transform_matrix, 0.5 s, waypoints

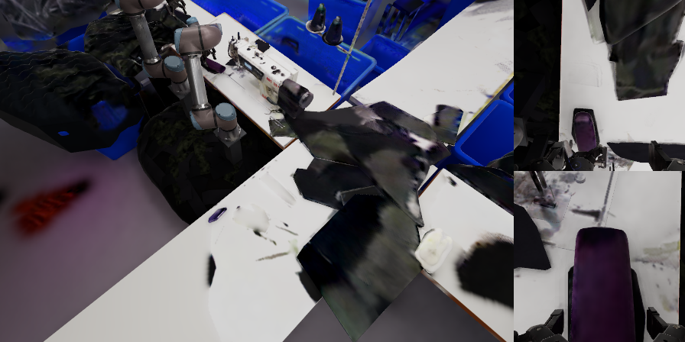R 295 307 43, 8 -34 -94, -97 -22 0, 87. L 301 610 257, 10 -57 -82, 98 17 -1, 87. Camera -502 -1123 1360, 30 34 -89, 74 -67 -1
right matrix: 0.209 -0.975 0.076 0.295 -0.913 -0.223 -0.342 0.307 0.350 0.002 -0.937 0.043; gripper: 0.087
left matrix: -0.144 0.985 0.095 0.301 0.804 0.173 -0.569 0.610 -0.577 -0.006 -0.816 0.257; gripper: 0.087

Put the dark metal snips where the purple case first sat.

right matrix: 0.205 -0.976 0.074 0.296 -0.916 -0.218 -0.338 0.308 0.346 0.001 -0.938 0.074; gripper: 0.050
left matrix: -0.144 0.985 0.095 0.301 0.803 0.173 -0.570 0.610 -0.578 -0.006 -0.816 0.257; gripper: 0.088
